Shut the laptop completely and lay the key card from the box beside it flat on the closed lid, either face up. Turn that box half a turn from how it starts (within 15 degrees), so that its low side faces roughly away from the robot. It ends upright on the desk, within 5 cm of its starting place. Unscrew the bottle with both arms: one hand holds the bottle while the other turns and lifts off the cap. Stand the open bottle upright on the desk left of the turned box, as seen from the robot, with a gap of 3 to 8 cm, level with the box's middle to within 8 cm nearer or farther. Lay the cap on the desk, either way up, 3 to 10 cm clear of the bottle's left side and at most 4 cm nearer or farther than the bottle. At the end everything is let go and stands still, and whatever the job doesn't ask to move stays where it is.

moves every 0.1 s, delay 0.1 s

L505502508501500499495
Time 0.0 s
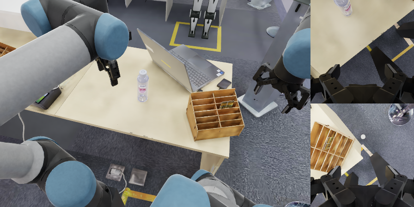C550 R584614350502600501558500419085 L459615377499600499559500420085

L509504515502500498495
L521509536504500494482
L532514555506500492482
L543518573508500489471
L550522585510500487471
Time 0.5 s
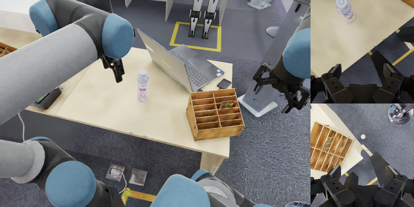C550 R584614350502600501558500419085 L464617387504600503559500420069

L554524593510500486468
L556525597511500485470
L557528597511500484465
L558530597512500484468
L560540590512500484467
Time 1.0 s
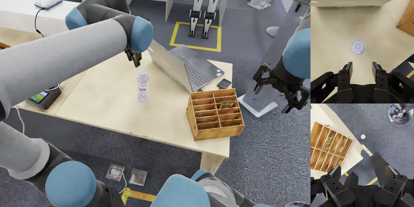C550 R584614350502600501558500419085 L481624415519597514560500420037

L561549582512500485469
L562545571510500487476
L561538561507500490481
L560519552505500493493
L559503547502500496494
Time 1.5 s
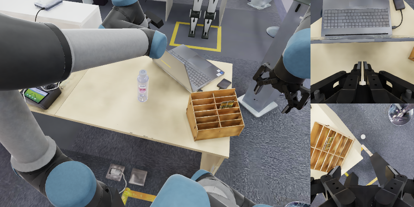C550 R584614350502600501558500419085 L501635439533591525560500420001

L565491549
L571483552
L579486557
L584490561
L587503562
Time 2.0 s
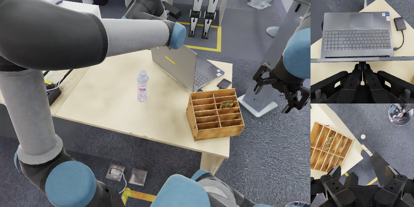C550 R584614350502600501558500419085 L520631453534591525560500420001

L589513563
L587528562
L585539560
L580554556
L575565553
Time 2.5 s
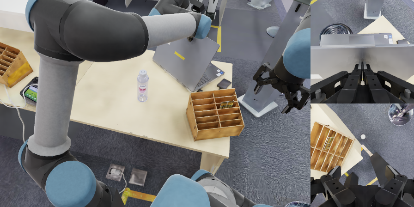C550 R584614350502600501558500419085 L545637472534591525560500420001

L567577547
L560586542
L548586533
L538583525
L526572517
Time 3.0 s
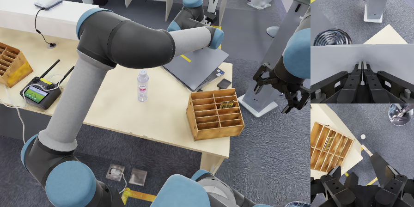C550 R584614350502600501558500419085 L563659485534591525560500420001

L518561512
L512547507
L508536504
L505528502
L503523501
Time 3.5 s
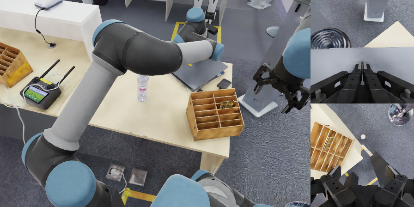C550 R584614350502600501558500419085 L568674489534591525560500420001

L502517500
L501512499
L501509499
L501507499
L501506499
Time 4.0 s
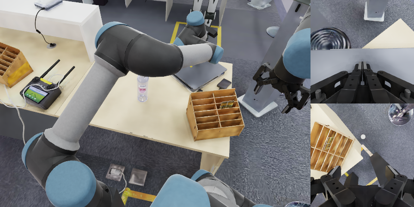C550 R584614350502600501558500419085 L568677489534590525560500420001

L501505499
L500505499
L500505498
L500505498
L500505498
L500505498
L500505498
L500505498
L497498496
L494490494
L484470487
L474451482
L453443473501503497514
L433442465502505494505
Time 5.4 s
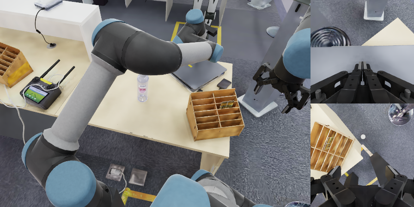C550 R584614350502600501558500419085 L564670486534591525559500420001

L416451459504510489516
L404461455505513486516
R499502502 L397470453506515484513
R498504505500502500500 L394476452506516483518
R496510512500505500492 L392480452506517482519
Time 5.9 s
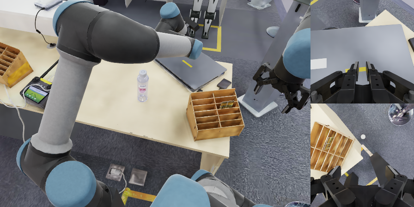C550 R584614351502600501558500418085 L535658472550584523548495412021

R493516519500508500492 L392483452506517482518
R490524528500512500481 L391484451506517482519
R487530536500515501482 L391484451506516482518
R485536543500517501478 L391484451506516482519
R483540547500519501479 L391484451506516482518
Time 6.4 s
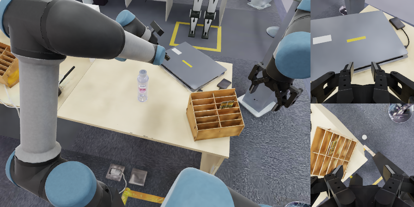C550 R582621359501600501547500412066 L502655458567572516531493405043

R481542550500520501478 L392485449507517481521
R480543551499521501478 L393487447507518481520
R480543551499521501478 L402494438507518480523
R481543550499521501479 L410500429507519479521
R483538545500518501483 L440513422507517480520
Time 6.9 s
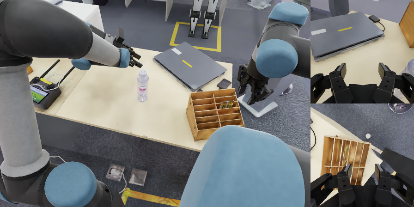C550 R577632373501600500529500404044 L474653444581559507513494401064

R485533541500516500484 L467523417506516481519
R488525532500512500491 L487524429505512484512
R491518525500510500492 L499522441504509488511
R494511517500506500500 L502515461503506492500
R497506511501504500500 L502508476502504495500
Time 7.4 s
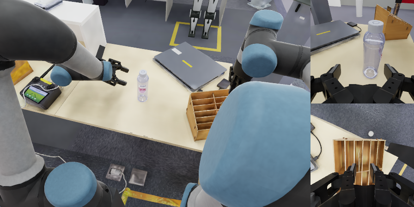C550 R573641383500600499515499401026 L467660422590544497497499400085

R498503506 L501504487501502497500
R499501504 L500501493
R500500503 L500500497
hold
hold
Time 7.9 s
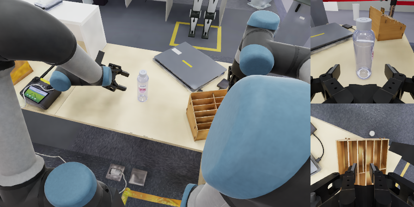C550 R573642384500600500514500401026 L467660419590542496496500400085

hold
R500510500500498500500 L507504498
R501519500500497500500 L515508497
R501527499500497500500 L532516495
R501533499 L547523493
R501533499 L554526493
R500531499 L558527494
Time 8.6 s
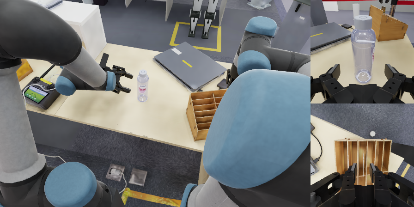C550 R573649384500600501516500401026 L477665418591542496496500400085

R500523499 L550522495
R500516499 L542517496
R500509499 L529511497
R500505499 L518507498
R500503499499500500474 L510504499500500500460
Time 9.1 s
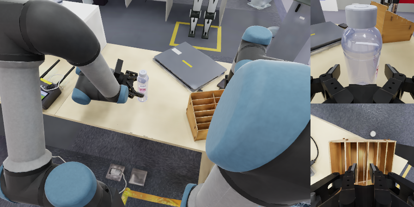C550 R573653384500600501516500401026 L488670417591542496496500400085

R500502499499500500474 L505502499500500500460
R500502499499500500474 L502502500500500500460
L501501500
R500500499500500500488 L501501500500500501460
L501501500500500501460
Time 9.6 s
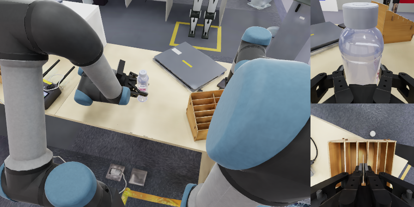C550 R573654384500600500516500401003 L489670417591542496496500400048

R500492499 L501501500500500500460
R500484499 L501500500500500500460
R500469499 L501494500500500500460
R500455500 L501488500500500500460
R500436500 L501482500500500500460
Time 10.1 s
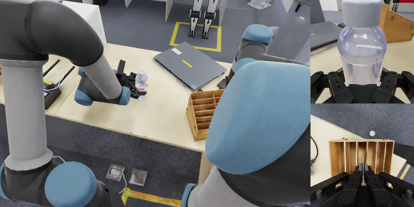C550 R573650384500600500516500401003 L489670417591542496496500400042

R500421500 L501477500
R500425500 L501481500
R500434500 L501486500
R500453500 L500491500
R500470500 L500494500
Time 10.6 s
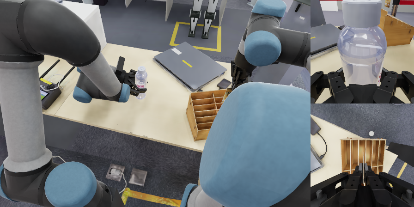C550 R573630384500600499516499401003 L489665417591542496496499400042

R500482500 L500496500
R500490500 L501497500
R500494500 L501497500
R500496500 L501497500
R500498500 L500498500
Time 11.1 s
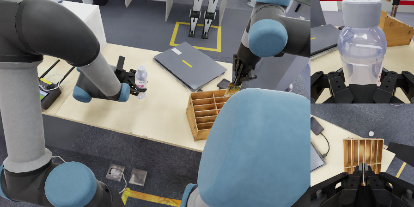C550 R573626384500600500516500401003 L489665417591542496496499400042

L500498500
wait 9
R499500507502497503497 L507500496
R497500515505494505497 L514500492
R494500537513486511497 L532500481
R491499558520479517497 L548501472
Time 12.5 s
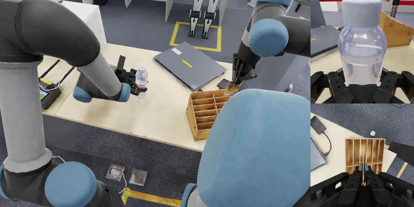C550 R572626388496600504521505402003 L492664415591542497496500400042

R488502579528472523497 L562501464
R486504593533466527497 L572502458
R485514600535464528497 L575502456
R485523602536464529497 L576502455
R487536599535466527497 L562507462
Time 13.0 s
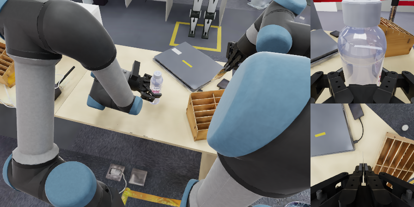C550 R567628411467591526543539418003 L511664405590542497496500400042

R488547594533468526497 L549512470
R489557590531470525497 L532518480
R490564586530471524497 L519522488
R490568584529472523497 L510522493
R490570582528473523497 L505521496
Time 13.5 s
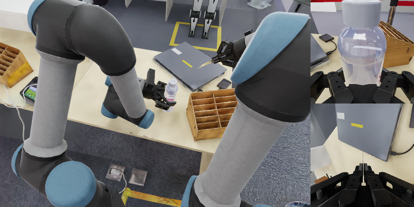C550 R563645441432564536549576457003 L522668398591542497496500400042

R491568575525476521497 L502516498
R491566567522479519497 L501511499
R491562552516485513497 L501507500
R491557539510491509497 L501504500
R493547525506495505497 L501503501
